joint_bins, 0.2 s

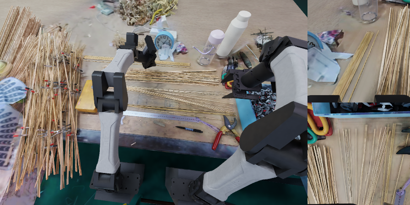R joints -22 116 111 -74 -4 68, 403 -269 144, 19 1 -98, -98 -1 -19, 73. L joints 1 150 132 -32 49 54, 617 64 46, 43 -75 -50, -90 -40 -18, 11. Camera 75 10 598, 45 5 -89, 10 -100 0

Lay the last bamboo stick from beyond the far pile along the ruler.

128 128 128 128 128 128 254 131 142 150 123 128 126 40
